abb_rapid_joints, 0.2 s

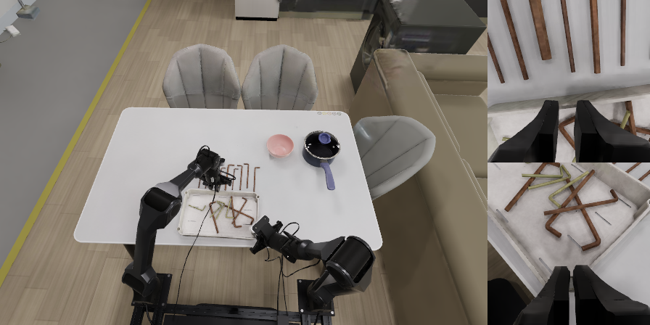R joints 46 86 -15 1 -21 -2, 203 -80 54, 48 50 -72, 72 -69 0, 2. L joints -25 125 -98 -1 67 -13, 389 103 57, 0 -1 -100, -21 -98 1, 14. Camera -140 -42 1045, 56 2 -83, 4 -100 0
T_ROB_R: MoveAbsJ [46.1,86.1,-15.2,1.3,-20.9,-1.5], vmax, fine, tool0;
T_ROB_R: g_MoveTo 1.9;
T_ROB_L: MoveAbsJ [-24.9,124.9,-97.6,-0.8,66.8,-13.3], vmax, fine, tool0;
T_ROB_L: g_MoveTo 13.5;

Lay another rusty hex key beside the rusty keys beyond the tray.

T_ROB_R: MoveAbsJ [46.0,86.1,-15.3,1.0,-20.2,-1.3], vmax, fine, tool0;
T_ROB_R: g_MoveTo 2.5;
T_ROB_L: MoveAbsJ [-30.9,123.8,-97.1,-0.8,67.9,-14.2], vmax, fine, tool0;
T_ROB_L: g_MoveTo 12.9;
